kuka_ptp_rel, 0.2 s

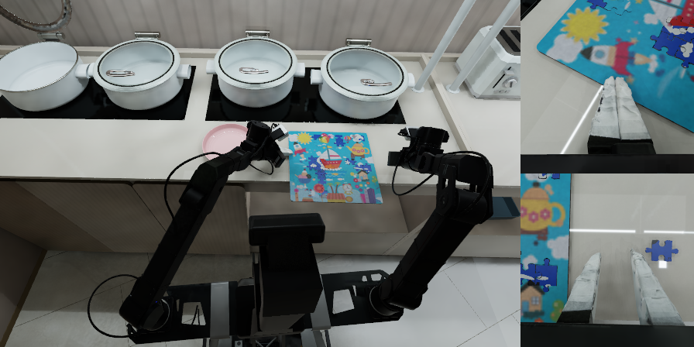R joints -21 110 -61 -1 11 -11, 422 -454 47, 66 -5 -75, -8 -100 -1, 32. L joints -36 151 -118 -1 -27 17, 489 -102 15, 36 -79 -50, -91 -41 -1, 0. Camera -113 44 809, 54 -4 -84, -6 -100 0

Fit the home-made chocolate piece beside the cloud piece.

R: PTP_REL {A1 -5.50, A2 3.12, A3 -2.68, A4 0.20, A5 3.31, A6 -4.25}
R: GRIP(33.0)
